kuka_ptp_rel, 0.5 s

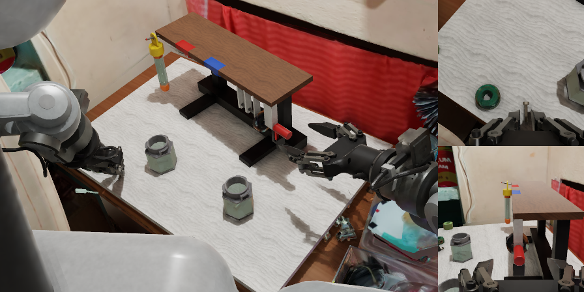R joints 24 -9 -81 121 72 7 -19, 462 -200 168, 67 70 -26, 72 -69 0, 72. L joints 138 41 -92 -115 -145 17 -61, 485 162 44, 43 -2 -90, -4 -100 0, 16. Camera -123 -199 736, 69 16 -70, 12 -99 -12

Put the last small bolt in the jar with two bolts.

R: GRIP(72.7)
L: PTP_REL {A1 -0.04, A2 0.11, A3 -0.07, A4 0.25, A5 -0.24, A6 0.31, A7 0.06}
L: GRIP(0.0)
